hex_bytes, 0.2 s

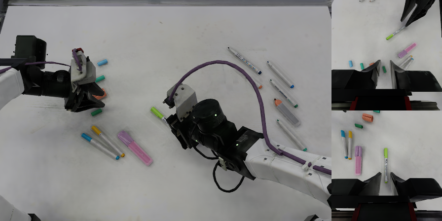R 31 738 284, -56 61 56, 71 0 71, 26. L -174 698 348, 86 49 12, 15 -2 -99, 32. Camera 802, -1 91 41, 100 1 0

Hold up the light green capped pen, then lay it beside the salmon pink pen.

7F6802808800800800B92800800800800800800A5E
